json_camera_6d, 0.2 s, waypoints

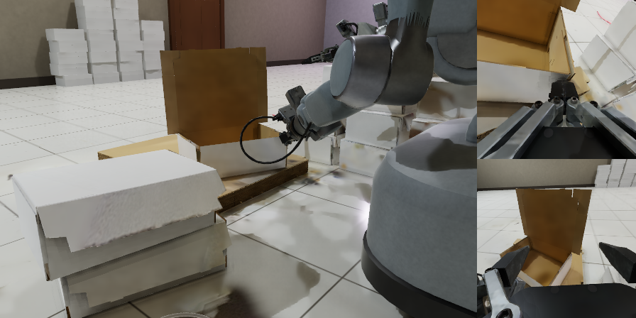R 205 -284 1107, -81 13 57, 53 -26 81, 101. L 143 -49 1159, -16 22 96, 88 -41 24, 0. Camera 428, 0 -95 -30
{"right": {"position": [0.205, -0.284, 1.107], "rotation": [-0.258, -0.955, -0.144, 0.527, -0.264, 0.808], "gripper": 0.101}, "left": {"position": [0.143, -0.049, 1.159], "rotation": [-0.447, -0.885, 0.129, 0.881, -0.410, 0.237], "gripper": 0.000}}

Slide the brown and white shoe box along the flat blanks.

{"right": {"position": [0.205, -0.284, 1.107], "rotation": [-0.258, -0.955, -0.144, 0.527, -0.264, 0.808], "gripper": 0.101}, "left": {"position": [0.143, -0.049, 1.160], "rotation": [-0.452, -0.882, 0.129, 0.878, -0.415, 0.240], "gripper": 0.000}}
